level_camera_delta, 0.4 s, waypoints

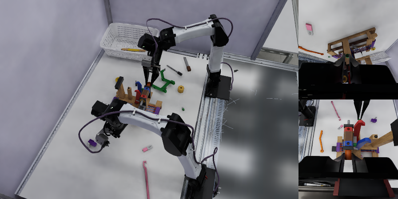R -7 864 697, -27 50 -83, -96 -2 30, 20. L -126 930 516, -4 97 26, -81 -18 56, 11. Camera 1074, -1 82 57, 100 1 0

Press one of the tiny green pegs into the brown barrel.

R500500500500500500480 L543420495479540549489
